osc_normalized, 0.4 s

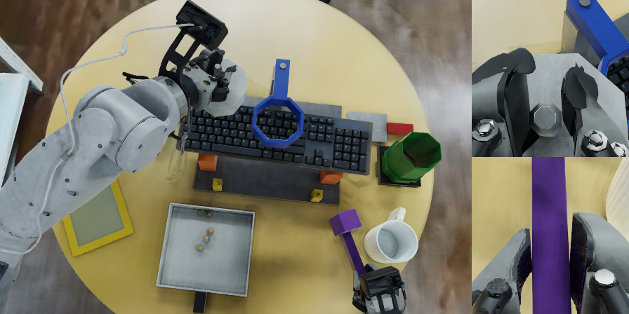R 284 -245 59, 75 34 -57, 41 -91 0, 22. L 567 98 344, 76 -40 -52, -47 -88 0, 15. Camera 221 22 918, 31 5 -95, 16 -99 0

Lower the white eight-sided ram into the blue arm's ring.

[0.000, 0.000, 0.000, 0.000, 0.000, 0.000, 1.00, -0.025, -0.351, 0.133, -0.008, -0.005, -0.179, 1.00]
